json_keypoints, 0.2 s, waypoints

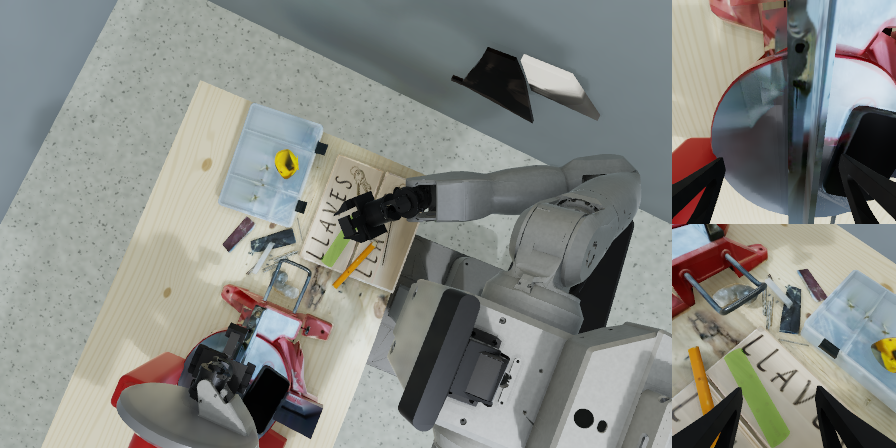R 329 -141 161, 56 47 -68, 70 -71 8, 56. L 460 261 176, 4 3 -100, -100 2 -4, 89. Camera 318 -71 1494, 2 -5 -100, -93 -38 0
{"right": {"points": [261.7, -197.6, 242.8, 302.7, -113.9, 158.2, 355.5, -168.1, 164.2]}, "left": {"points": [455.1, 257.2, 295.7, 405.1, 261.7, 173.8, 514.2, 260.1, 177.9]}}

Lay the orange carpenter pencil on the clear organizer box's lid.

{"right": {"points": [255.9, -183.6, 244.3, 282.5, -101.8, 153.9, 336.6, -143.2, 158.2]}, "left": {"points": [455.1, 257.2, 295.7, 405.2, 261.7, 173.8, 514.3, 260.1, 177.9]}}
